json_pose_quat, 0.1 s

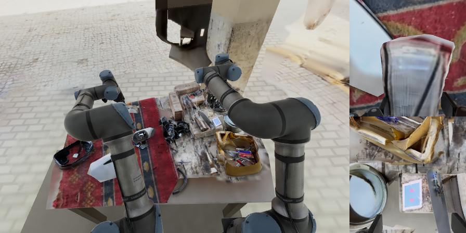R 680 -284 198, -26 -6 -96, -23 97 0, 88. L 802 355 77, 2 -14 -99, 100 6 1, 70. Camera -73 33 1000, 65 -3 -76, -5 -100 0
{"right": {"position": [0.680, -0.284, 0.198], "rotation": [0.132, 0.114, -0.985, 0.017], "gripper": 0.088}, "left": {"position": [0.802, 0.355, 0.077], "rotation": [0.053, 0.683, 0.727, -0.045], "gripper": 0.070}}

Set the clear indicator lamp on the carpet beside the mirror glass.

{"left": {"position": [0.822, 0.438, 0.055], "rotation": [0.051, 0.670, 0.739, -0.047], "gripper": 0.030}}
